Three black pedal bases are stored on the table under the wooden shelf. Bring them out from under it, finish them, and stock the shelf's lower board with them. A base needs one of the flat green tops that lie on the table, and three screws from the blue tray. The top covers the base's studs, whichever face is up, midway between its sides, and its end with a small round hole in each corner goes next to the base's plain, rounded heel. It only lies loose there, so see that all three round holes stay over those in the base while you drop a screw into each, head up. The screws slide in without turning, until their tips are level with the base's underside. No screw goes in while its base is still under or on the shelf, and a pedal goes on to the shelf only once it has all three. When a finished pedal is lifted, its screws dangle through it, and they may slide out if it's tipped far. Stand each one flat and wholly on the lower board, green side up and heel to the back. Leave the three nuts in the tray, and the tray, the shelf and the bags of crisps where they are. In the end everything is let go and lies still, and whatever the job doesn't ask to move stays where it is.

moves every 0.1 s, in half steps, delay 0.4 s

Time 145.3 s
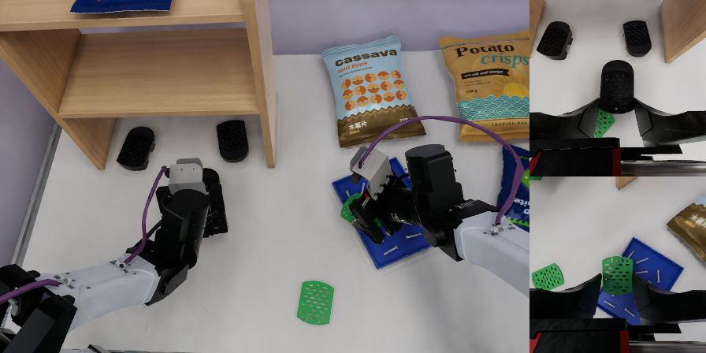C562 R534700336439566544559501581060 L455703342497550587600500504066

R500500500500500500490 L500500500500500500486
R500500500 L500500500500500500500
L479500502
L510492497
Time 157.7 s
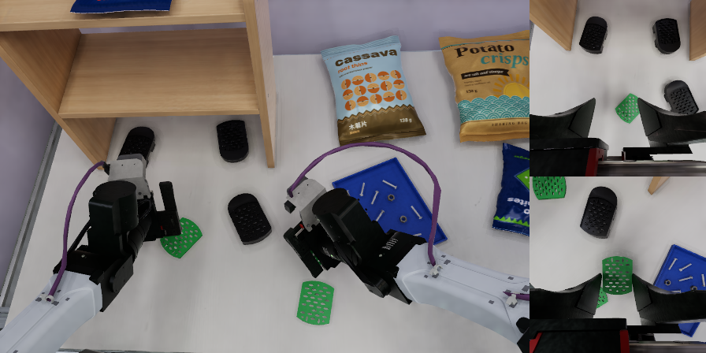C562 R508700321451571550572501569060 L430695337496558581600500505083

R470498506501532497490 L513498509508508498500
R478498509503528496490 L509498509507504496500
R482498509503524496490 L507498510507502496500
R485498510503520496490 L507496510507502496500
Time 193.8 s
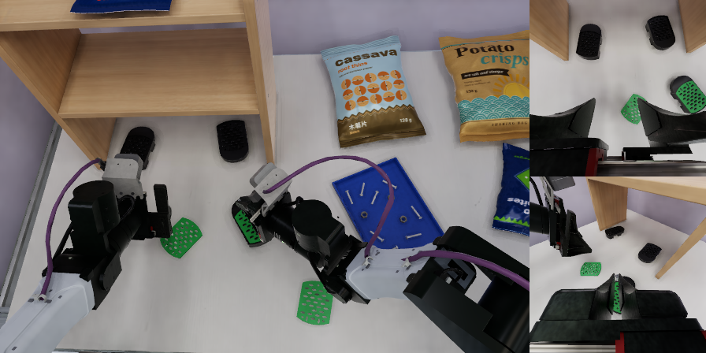C562 R478684337424512563564504577007 L429695338506556582600501492083

R522496482
R521498483
R518500487
R513502491
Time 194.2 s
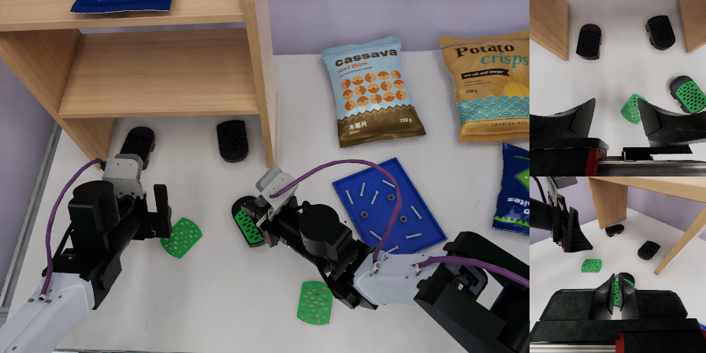C562 R480684335424513563564504577007 L429695338506556582600501492083

R512502492
R510504493
R510504493
R510504493
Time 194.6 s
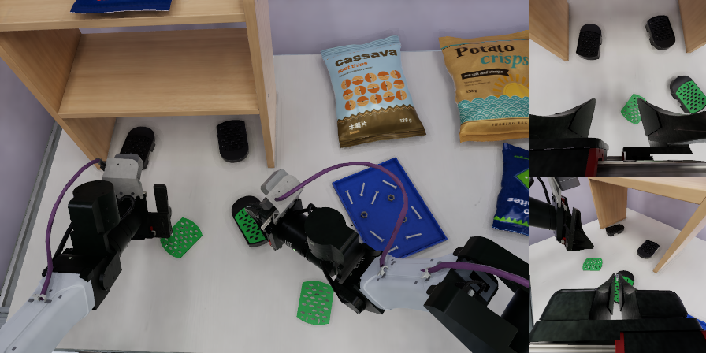C562 R482683333424513563564504577007 L429695338506556582600501492083

R509502496
R505498497
hold
hold
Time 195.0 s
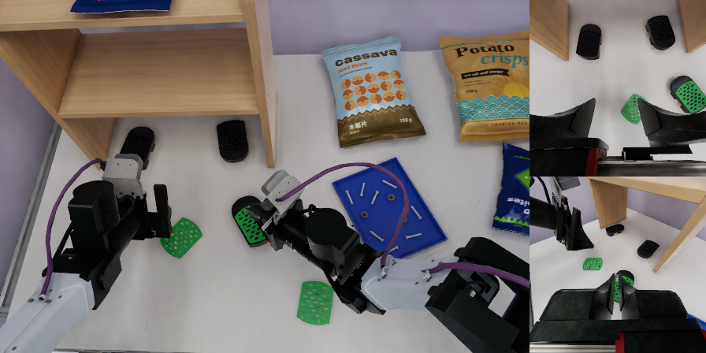C562 R482683333424513563564504577007 L429695338506556582600501492083

hold
hold
hold
hold
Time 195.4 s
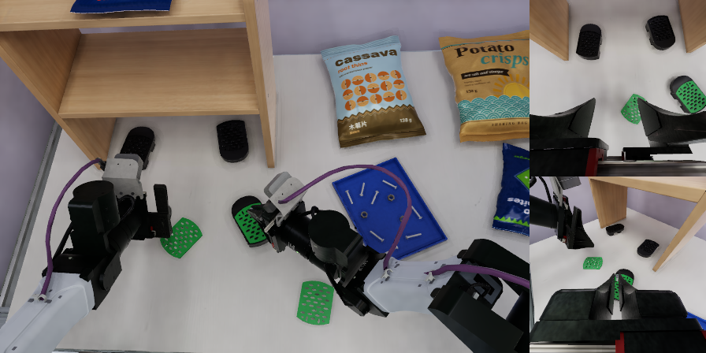C562 R483683332424512563564504577007 L429695338506556582600501492083

R488500512
R476498523504500498494
R461508535506500499494
R450522543508500498494
R457548539506502495494
R466554530503502492494
R472540525505502496494
R475522521506502499494
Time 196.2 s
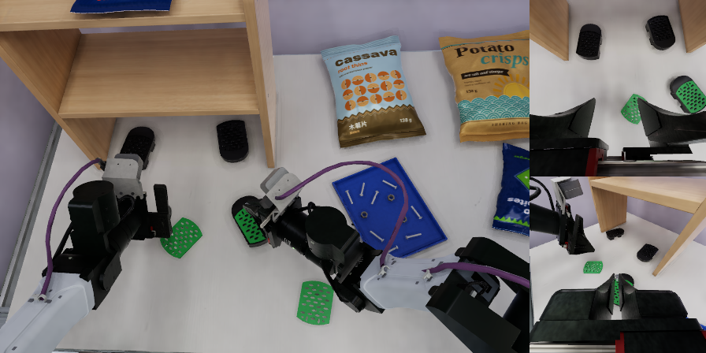C562 R480681335423509563564503577007 L429695338506556582600501492083

R479518517505502497494
R484522512
R485524510499502494494
R485528510499502494494
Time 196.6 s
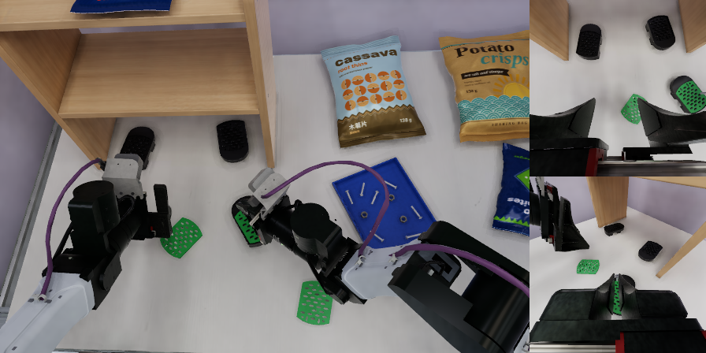C562 R477688338423512563564501577007 L429695338506556582600501492083

R487532509498502492494
R488538508496502491494
R490534507496502491494
R489530505496502493494
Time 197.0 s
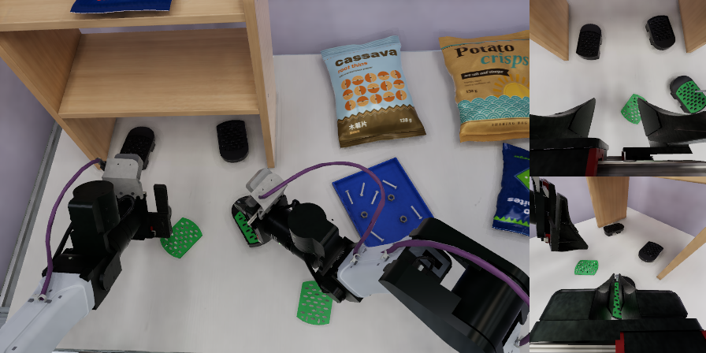C562 R476690339423511563564500577007 L429695338506556582600501492083

R489526505498502492494
R489526505499502494494
R489526505499502494494
R489526505497502495494
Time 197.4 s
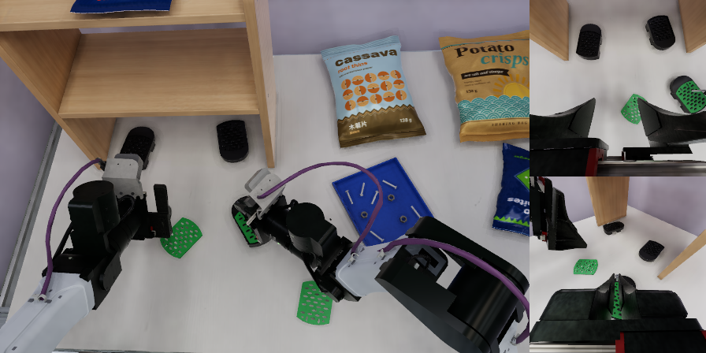C562 R475691339424512563564500577007 L429695338506556582600501492083

R491520504497502495494
R494512501
R496504497
hold
hold
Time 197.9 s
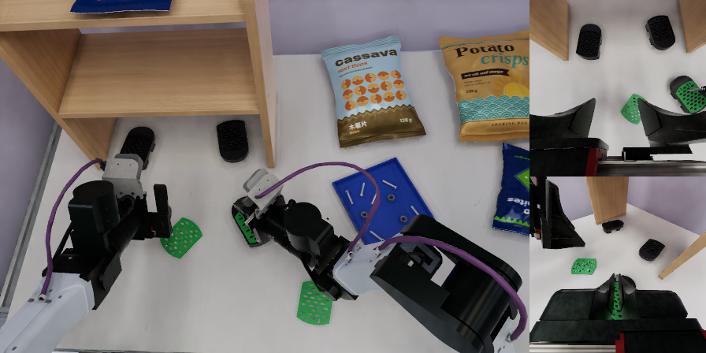C562 R475693340424514564564499577007 L429695338506556582600501492083

hold
hold
hold
hold
